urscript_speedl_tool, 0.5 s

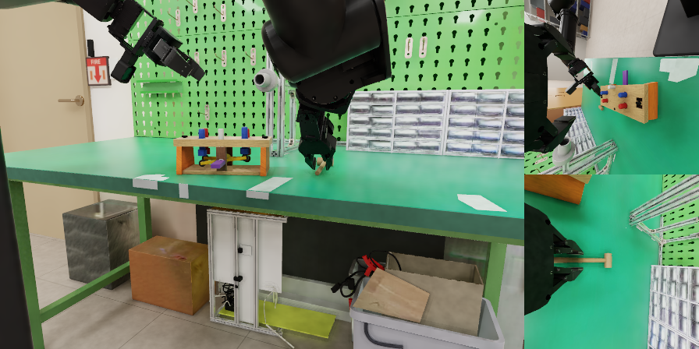R 151 146 897, 23 68 70, 95 -1 -31, 28. L -150 -63 876, 76 64 -7, 9 0 100, 108. Camera 172, 0 19 98, 100 0 0

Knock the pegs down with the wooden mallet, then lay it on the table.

speedl(in_tool([-0.005, 0.001, 0.012, 0.00, -0.02, 0.01]), a=5) # right
rq_move(255) # right
speedl(in_tool([0.000, 0.000, 0.000, 0.00, 0.00, 0.00]), a=5) # left
rq_move(0) # left
